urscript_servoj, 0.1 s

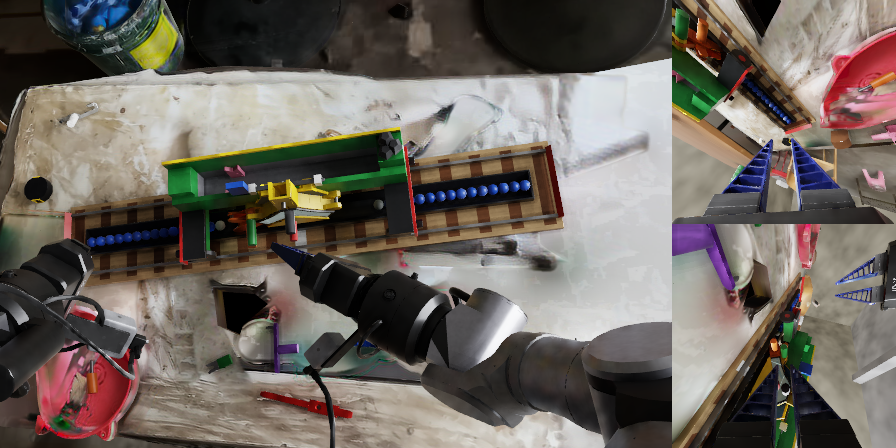R joints -39 -37 94 -69 124 37 -22, 324 7 72, 40 86 -32, -6 38 92, 19. L joints -47 66 -85 -135 14 82 115, 287 248 133, 42 13 -90, -79 54 -30, 29. Camera 142 -205 855, 26 17 -95, 3 -99 -17
servoj([-0.6727, -0.6536, 1.6349, -1.2068, 2.1645, 0.6442, -0.3854]) # right
rq_move(209) # right
servoj([-0.8129, 1.1579, -1.4820, -2.3560, 0.2408, 1.4380, 2.0027]) # left
rq_move(184) # left

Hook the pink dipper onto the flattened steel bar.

rq_move(211) # right
servoj([-0.7786, 1.2105, -1.4327, -2.3778, 0.3643, 1.5313, 1.8877]) # left
rq_move(182) # left
